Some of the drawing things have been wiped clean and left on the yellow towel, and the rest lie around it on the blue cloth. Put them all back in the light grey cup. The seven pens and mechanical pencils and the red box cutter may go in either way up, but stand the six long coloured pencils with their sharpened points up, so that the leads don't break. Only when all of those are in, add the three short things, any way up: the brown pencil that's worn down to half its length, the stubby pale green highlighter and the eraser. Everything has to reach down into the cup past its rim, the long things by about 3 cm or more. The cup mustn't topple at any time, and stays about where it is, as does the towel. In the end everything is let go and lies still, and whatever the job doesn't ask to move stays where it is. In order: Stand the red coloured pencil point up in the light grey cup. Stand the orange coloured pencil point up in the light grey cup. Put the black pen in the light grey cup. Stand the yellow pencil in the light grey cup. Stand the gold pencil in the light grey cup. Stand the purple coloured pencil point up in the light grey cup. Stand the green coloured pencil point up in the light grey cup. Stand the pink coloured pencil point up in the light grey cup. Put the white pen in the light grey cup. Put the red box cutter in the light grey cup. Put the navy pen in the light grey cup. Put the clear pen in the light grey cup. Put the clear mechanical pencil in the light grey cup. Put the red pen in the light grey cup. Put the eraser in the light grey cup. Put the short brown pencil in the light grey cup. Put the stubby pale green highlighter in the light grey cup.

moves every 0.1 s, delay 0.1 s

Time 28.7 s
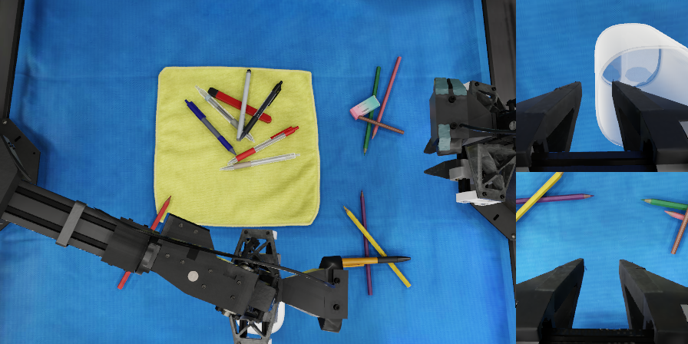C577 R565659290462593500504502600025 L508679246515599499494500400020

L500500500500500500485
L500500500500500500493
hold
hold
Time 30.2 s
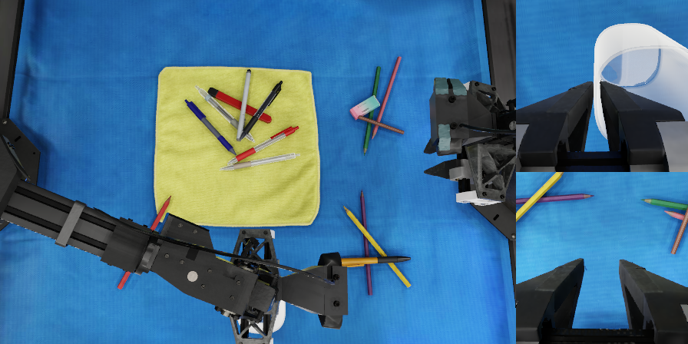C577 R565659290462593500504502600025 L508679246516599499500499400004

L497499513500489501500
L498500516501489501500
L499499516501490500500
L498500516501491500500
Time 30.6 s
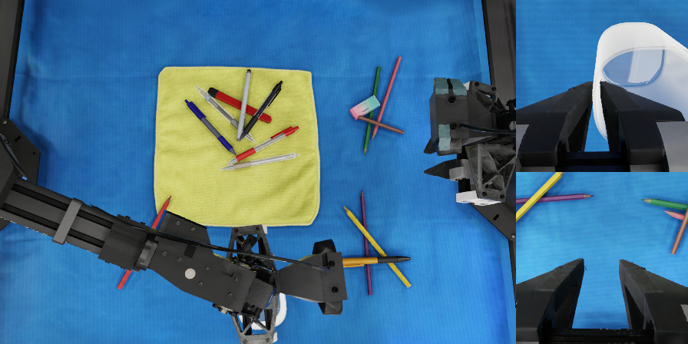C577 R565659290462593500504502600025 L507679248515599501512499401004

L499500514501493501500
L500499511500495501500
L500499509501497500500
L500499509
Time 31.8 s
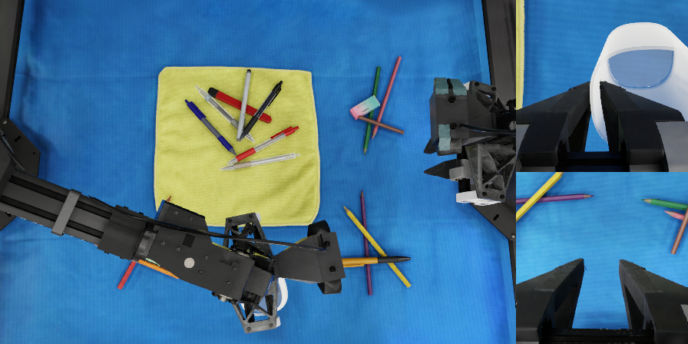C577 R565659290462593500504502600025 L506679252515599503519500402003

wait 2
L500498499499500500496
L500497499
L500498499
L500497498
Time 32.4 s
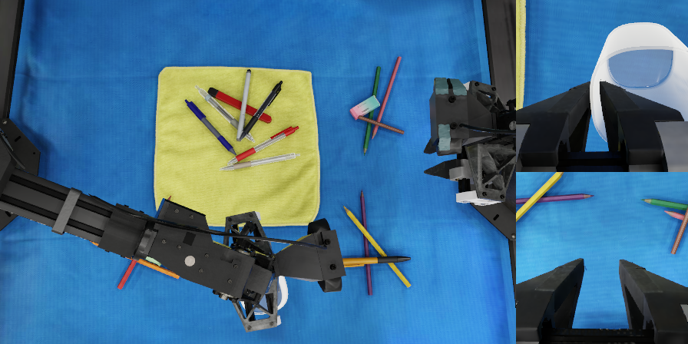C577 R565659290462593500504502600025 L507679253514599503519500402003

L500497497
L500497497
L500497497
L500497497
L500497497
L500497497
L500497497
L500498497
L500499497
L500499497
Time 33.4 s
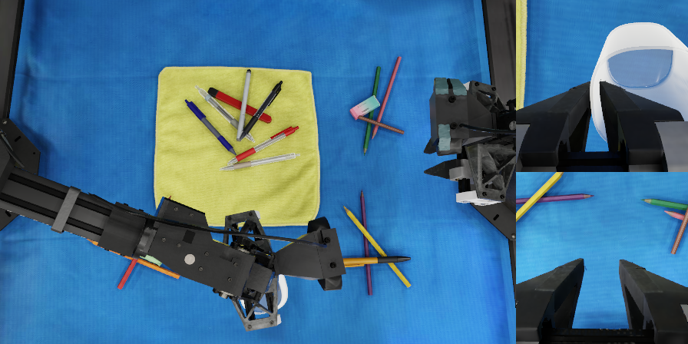C577 R565659290462593500504502600025 L506679252515599502520500402003

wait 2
L500499499502500500498
L500499499503500501498
L500499499506500501498
L501500499508500501498
L501503499510500502498
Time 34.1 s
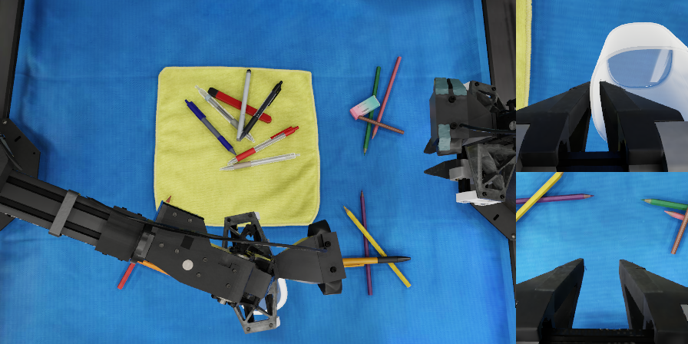C577 R565659290462593500504502600025 L506677252514599508519505402003

L501506500511500503498
L501507500509500503498
L501507500507500502498
L502508502504499501498
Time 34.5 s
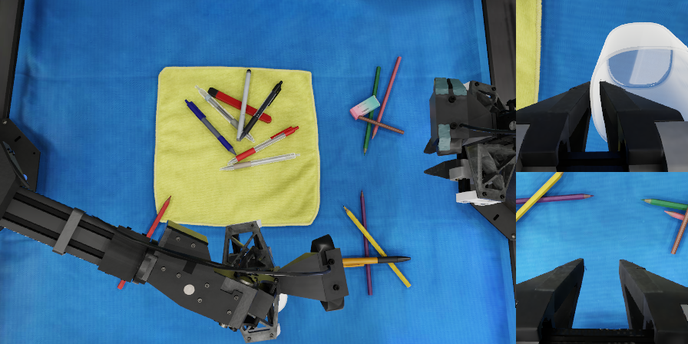C577 R565659290462593500504502600025 L506677252512598517518515403003

L501508501503499501498
L501508501
L501508500
L501507500
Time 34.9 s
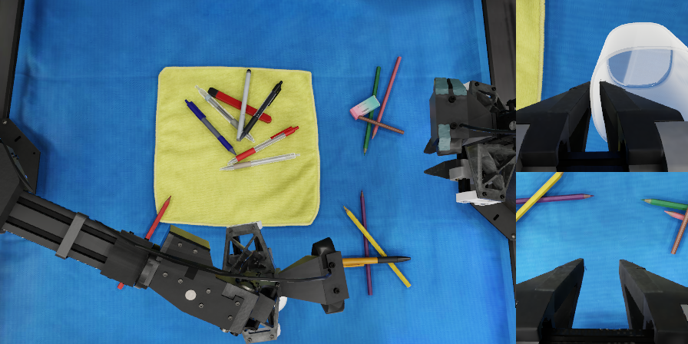C577 R565659290462593500504502600025 L506677252512598518518516403003

L501507500
L501506500
L501506500
L501504500
L501502500
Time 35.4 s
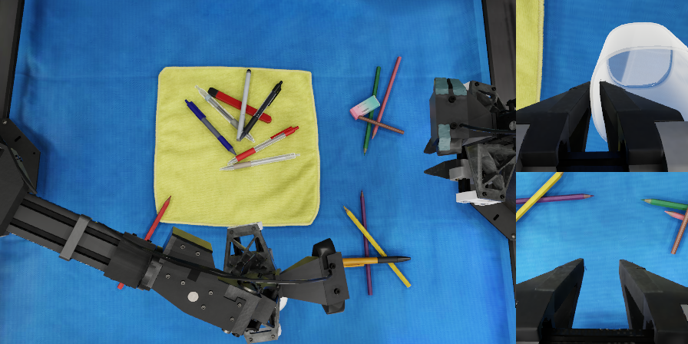C577 R565659290462593500504502600025 L506678252512597519518517403003

hold
hold
L500502501
L499502501
L499502501
L499502501
L499502501
L499502501
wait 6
L499502500500500500522
L499502500500500500522
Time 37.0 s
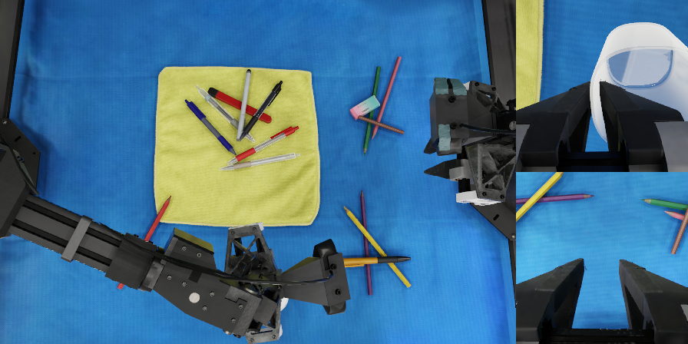C577 R565659290462593500504502600025 L507679252512597519519517403008

L499500500500500500516
L500497499
L500497500
L500497500
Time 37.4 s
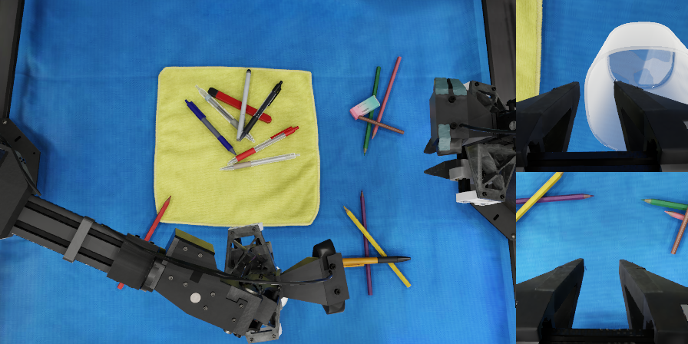C577 R565659290462593500504502600025 L506680252511597520519517403023

L500497500
L500493500
L500489499
L500482499
L502474497
L503468496
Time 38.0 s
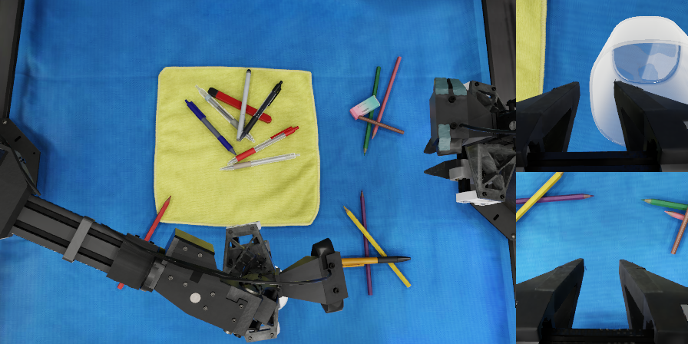C577 R565659290462593500504502600025 L505678253509597521519519404023

L503468495498501498500
L496469499496497500500
L490471503494494503500
L478476514489484508500
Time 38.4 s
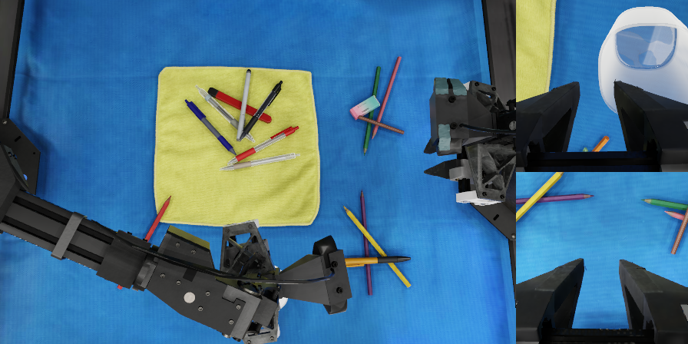C577 R565659290462593500504502600025 L503670252506598519520517404023

L468482523485475513500
L458493535482468515500
L451503538481467516500
L449514537481467515500
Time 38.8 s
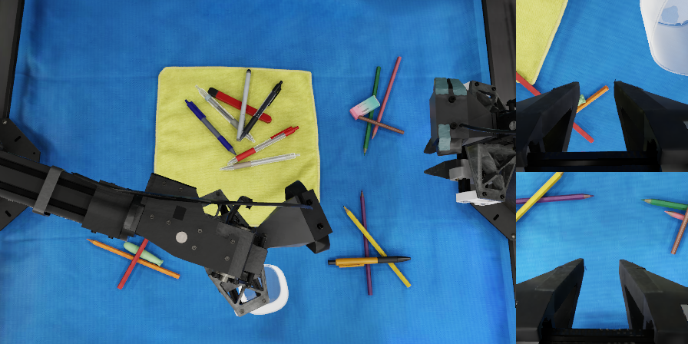C577 R565659290462593500504502600025 L489668262486599498550505414023

L449521535481467515500
L453529531481466514500
L457533529482465513500
L467535521485471510500
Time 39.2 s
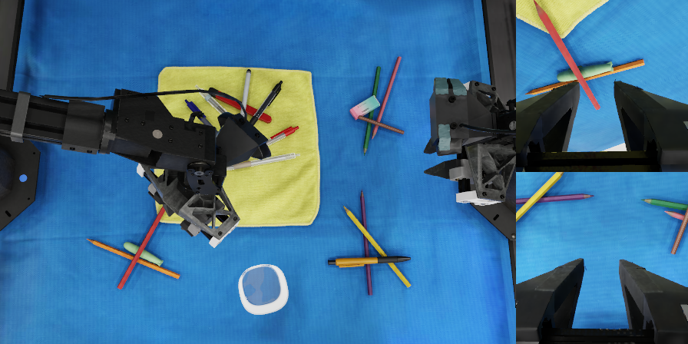C577 R565659290462593500504502600025 L472677274477592470580500439023

L475533515488477508500
L484526507492487505500
L490520503495493503500
L494513500497497502500
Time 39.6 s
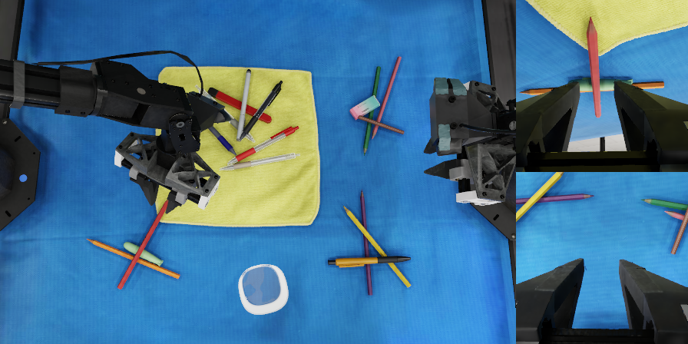C577 R565659290462593500504502600025 L466686278479588457590500456023

L496508499498498502500
L497506499
L498505500
L497505500
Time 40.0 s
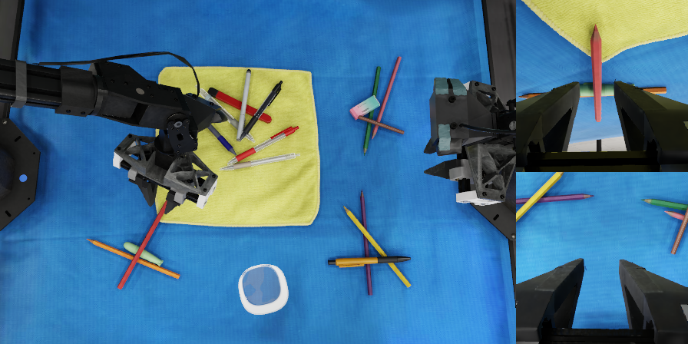C577 R565659290462593500504502600025 L466687278480588456590499457023

L497505500
L499503500
L499502500
hold
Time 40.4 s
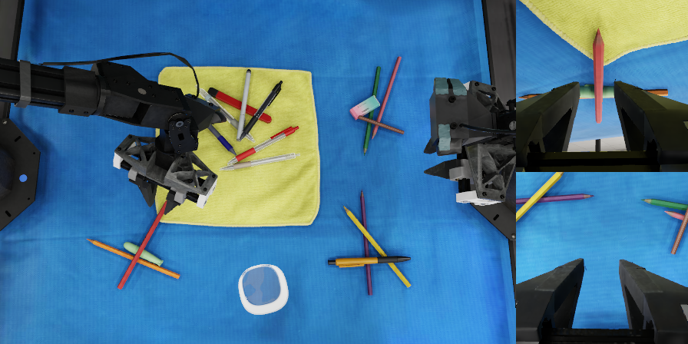C577 R565659290462593500504502600025 L465688278479587455591500458023

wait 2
L499505499500501500500
L499510498
L498515497
L498517496500502500500
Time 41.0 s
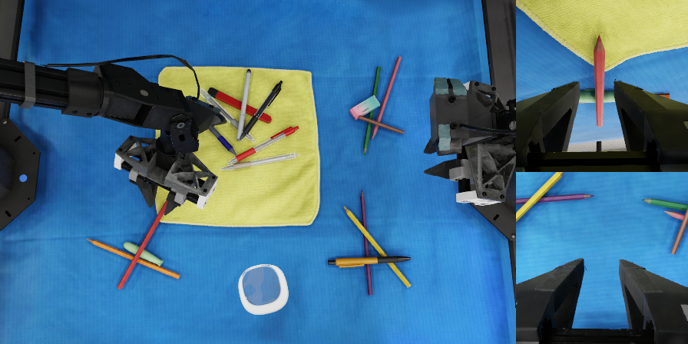C577 R565659290462593500504502600025 L465691278478587455591500458023

L498515496
L498513496
L499509497
L499506497
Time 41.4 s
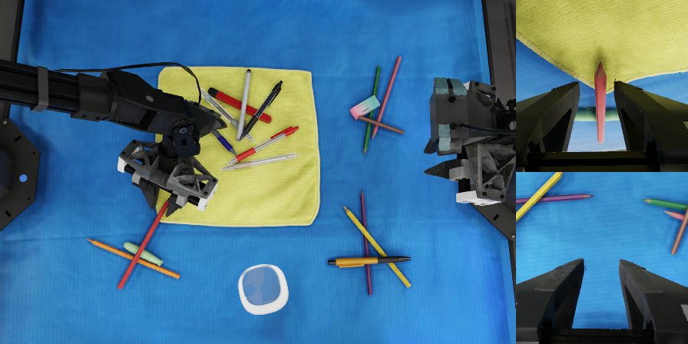C577 R565659290462593500504502600025 L465695278478586455590500457023

L499503497
L499502497
L499501497
L499501497
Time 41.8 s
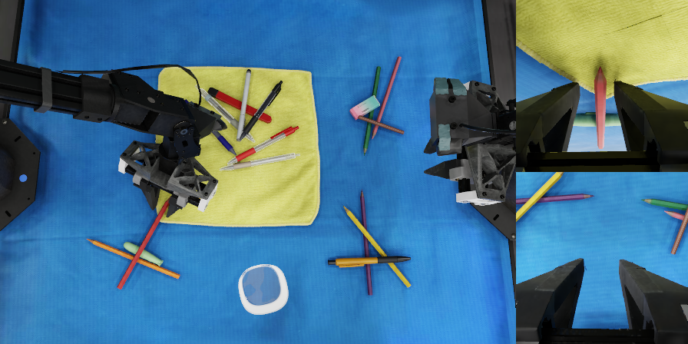C577 R565659290462593500504502600025 L465696278478586455590500457023

L499500497
L499500497
L500500498
hold
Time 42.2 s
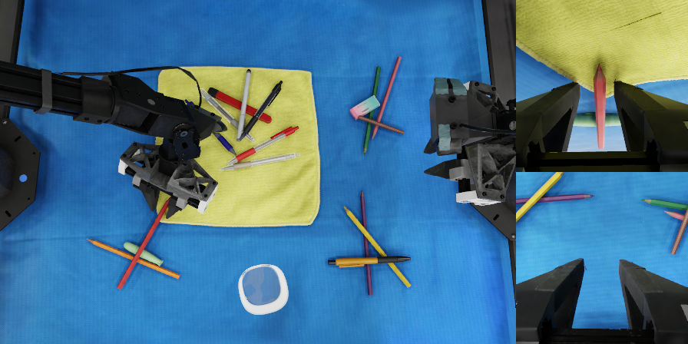C577 R565659290462593500504502600025 L465696277478586455590500456023

hold
hold
L499500500500500500486
L500500500500500500486
L500502500500500500491
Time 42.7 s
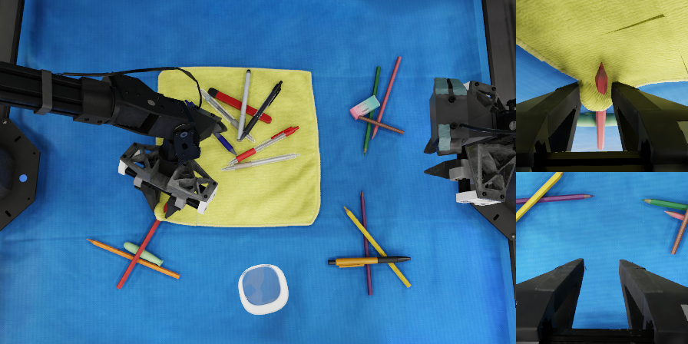C577 R565658290462593500504502600025 L464696277478586455590500456014

L500505500
L500504500
L500503500
L500502500
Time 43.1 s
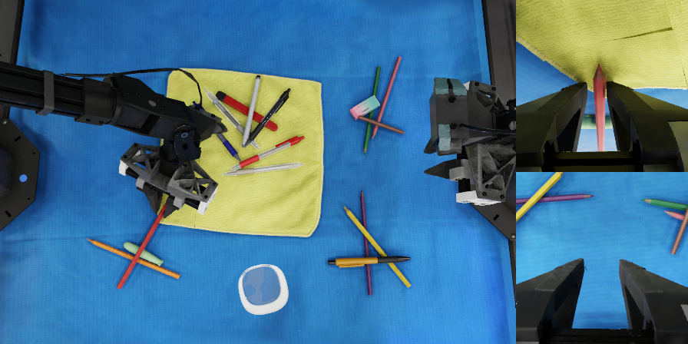C577 R565658290462593500504502600025 L465697277478586455590500456012

hold
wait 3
L499501500500500500488
L499501500500500500488
L499501500500500500489
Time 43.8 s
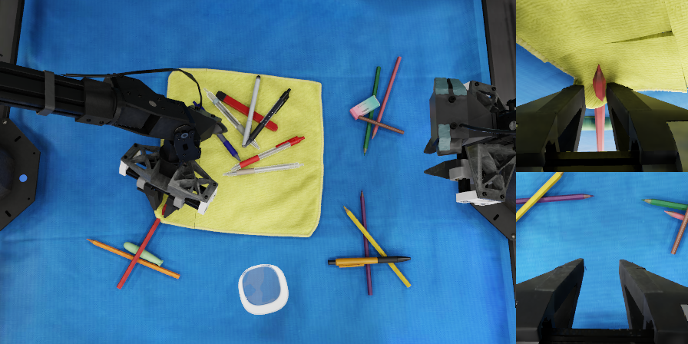C577 R565658290462593500504502600025 L465697277478586455590500457011

L500500500500500500490
L499500500500500500490
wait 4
L500500500500500500514
L500500500500500500508
L500500500500500500505
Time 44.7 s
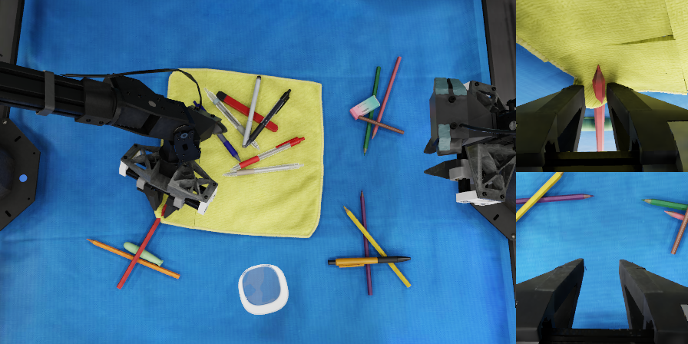C577 R565658290462593500504502600025 L464697277478586455590500457019

hold
hold
hold
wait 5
R493500497500500500482
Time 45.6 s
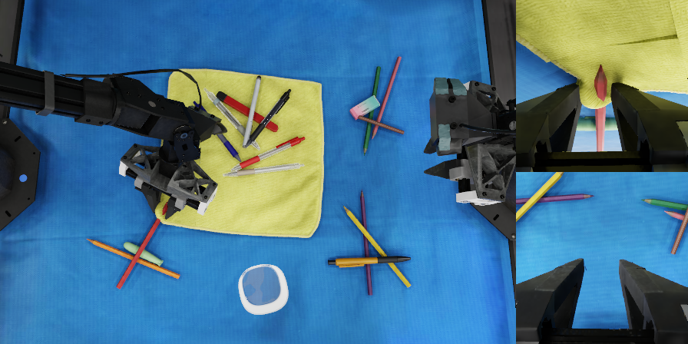C577 R565658290462593500504502600025 L464697277478586455590500457018

R486501496500500499482
R466506491500501497490
R450510487500502496500
R441519484500502495500
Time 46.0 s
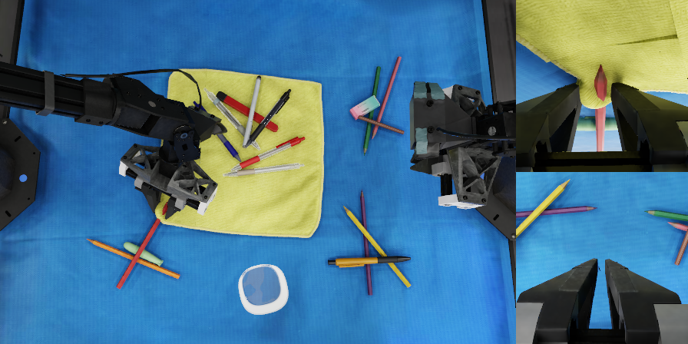C577 R556661287466594500506502600004 L464697277478586455590500457018

R439525484500501495500
R442534485500501495500
R446539486501501495500
R456542488501500496500
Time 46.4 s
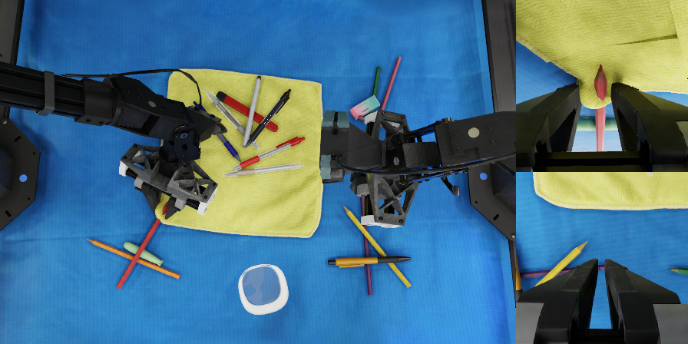C577 R536673283474596501509501600004 L464697277478586455590500457018

R465541490500500497500
R474537492
R481534494
R489528495
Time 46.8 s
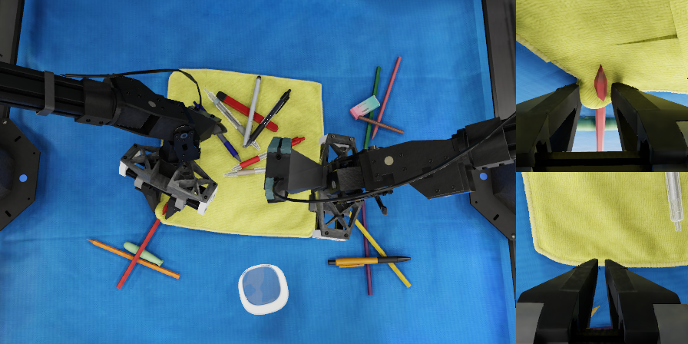C577 R526688280478598502509501600004 L464697277478586455590500457018

R493521497
R496513497
R499508498
R501503498
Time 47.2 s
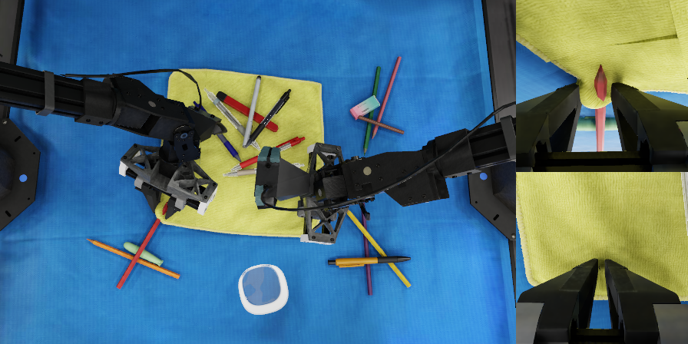C577 R524695280477597501509501600004 L464697277478586455590500457018

R502500498
R503499498
R503499498
R503499498
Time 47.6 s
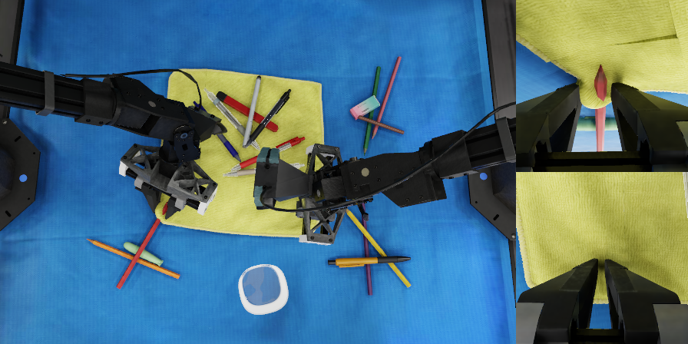C577 R524695280476597501509501600004 L464697277478586455590500457018

R503498499
R503498499
R503498499
R503499499
R502499498
R502498499
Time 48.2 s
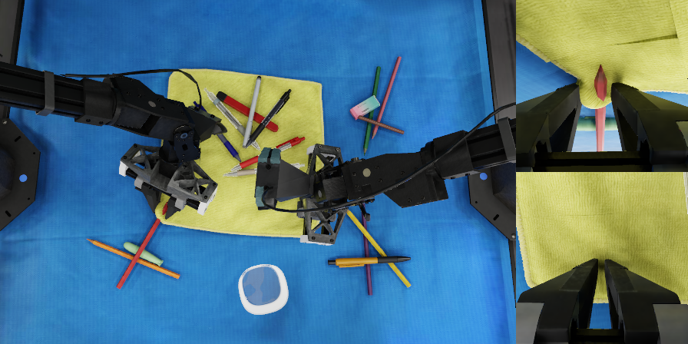C577 R524695279476597501509501600004 L464697277478586455590500457018

hold
hold
hold
hold
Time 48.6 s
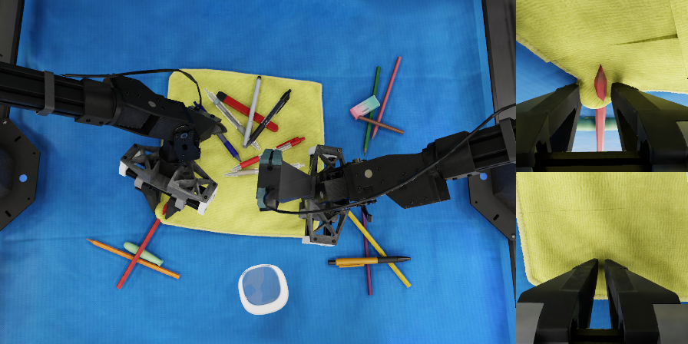C577 R525695279476597501509501600004 L464697277478586455590500457018

hold
R498499500
R498501501
R498501501
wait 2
R497505500
R497506501
R498507501
R499506501
R499506503
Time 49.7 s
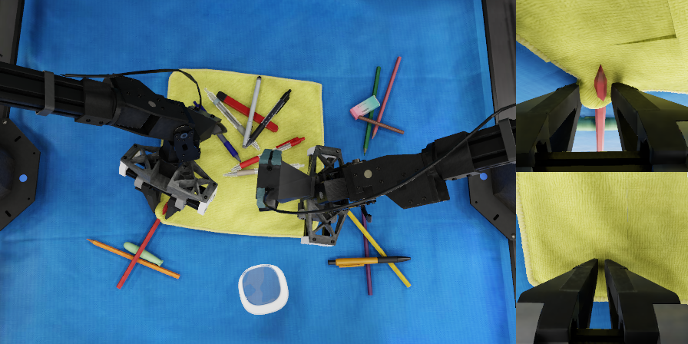C577 R524696279475597501509501600004 L464697277478586455590500457018

R499505506
R498505509
R498505512
R498504513
R498504515
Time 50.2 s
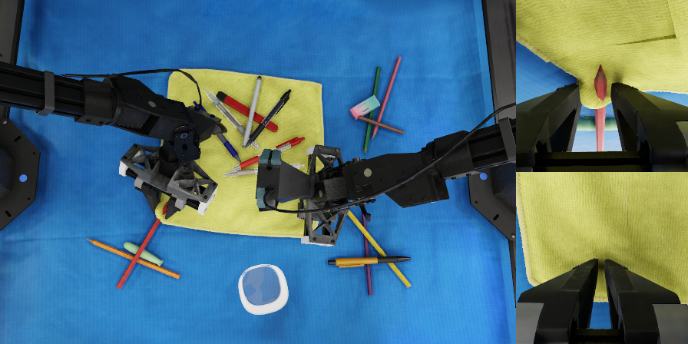C577 R524696279475597500507502600004 L464697277478586455590500457018

R498504518
R499504519
R499503519
R499503518
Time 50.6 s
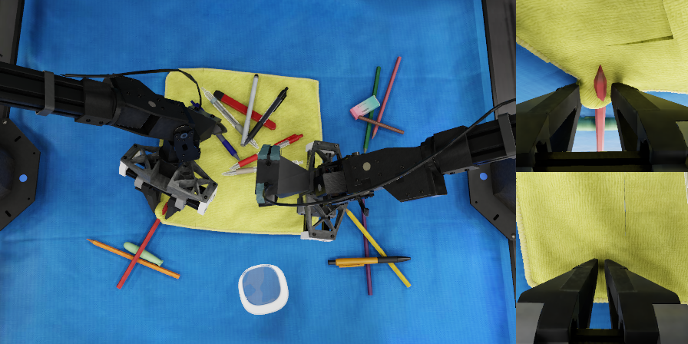C577 R524696281475597500507502600004 L464697277478586455590500457018

R499503516
R499502513
R499502511
R499502510
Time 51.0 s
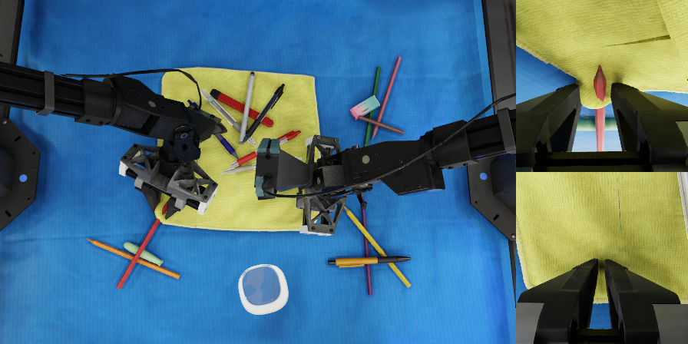C577 R524696283475597500508502600004 L464697277478586455590500457018

R500500500500500500500
R500500500
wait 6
R499501506
R499501511
R499500511
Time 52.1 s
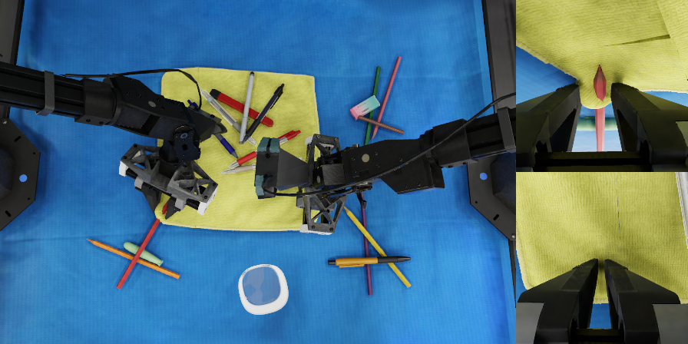C577 R524696284475597500507502600004 L465697277478586455590500457018

R499501510
R499500508
R499501507
R500501506
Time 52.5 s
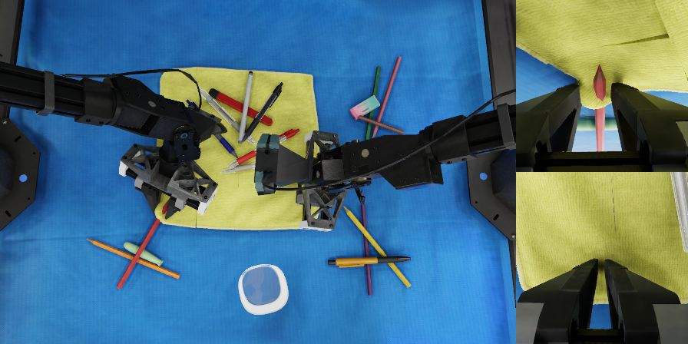C577 R524696285475597500507502600004 L465697277478586455590500457018

R499501505
R500497504
R500493502
R501483501 L500498500
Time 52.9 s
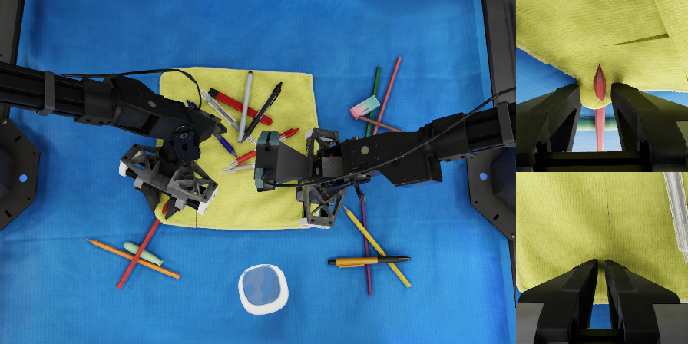C577 R524695286476597500508502600004 L465697277478586455590500457018

R500472500 L500496500
R501457498 L499489499
R504447497 L499483499
R516438498500500505522 L498477496501500499500
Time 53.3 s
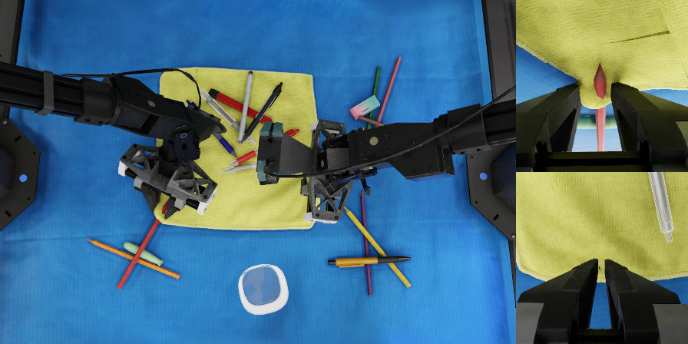C577 R526685287478597501508501600004 L464696277477586455590501457018

R526434498500500507522 L498474492
R544443499499500508513 L496479488502501498509
R557455500499499507500 L493486484501501499509
R565471501499499506500 L493492486501501499505
